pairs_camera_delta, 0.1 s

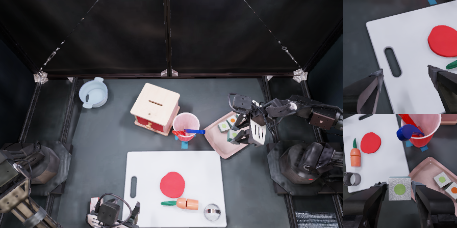R 207 70 810, -54 46 71, 20 -74 64, 36. L -143 288 793, 30 -45 84, 95 24 -21, 59. Camera 937, -2 -45 -89

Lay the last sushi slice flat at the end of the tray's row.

R: position x=-2 y=-5 z=+16 rotation rx=+1.5 ry=-2.6 rz=-5.4 grip=-36 | L: position x=-36 y=+17 z=+2 rotation rx=-3.0 ry=-4.7 rz=-5.3 grip=+1
